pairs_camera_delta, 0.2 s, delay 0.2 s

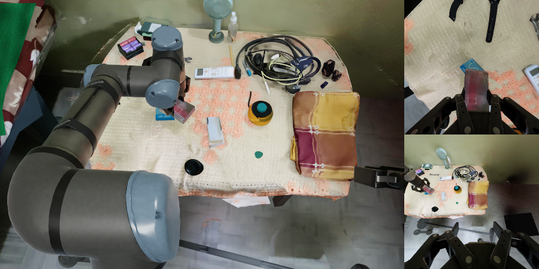R 334 71 573, 3 -1 100, 100 6 -3, 88. L -85 -90 1026, 0 46 89, 56 -74 38, 54. Camera 948, 0 -45 -89

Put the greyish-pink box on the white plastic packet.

L: position x=+113 y=+49 z=-15 rotation rx=+0.3 ry=+17.9 rz=+35.5 grip=-41
